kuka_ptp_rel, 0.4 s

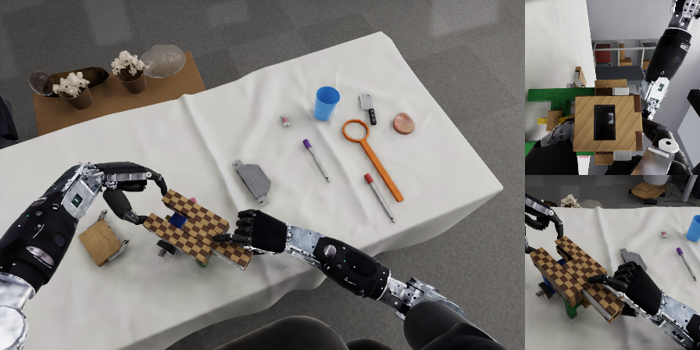R joints -23 -16 35 -92 69 -25 -35, 321 -2 109, 37 93 0, 3 -1 100, 37, tips 28 11 145, 17 70 142, 2 26 75, -14 30 76, -32 34 79. L joints -93 35 -108 -43 48 -35 -38, 444 93 113, -51 -38 -77, 61 -80 -1, 51, tips -16 11 142, -6 85 138, 6 33 70, 22 35 69, 39 39 69. Camera 125 -7 764, 41 -18 -89, -39 -92 1

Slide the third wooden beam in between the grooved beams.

R: PTP_REL {A1 -0.15, A2 0.07, A3 0.04, A4 0.15, A5 0.11, A6 0.01, A7 -0.09}
R: GRIP(36.6)
L: GRIP(57.8)
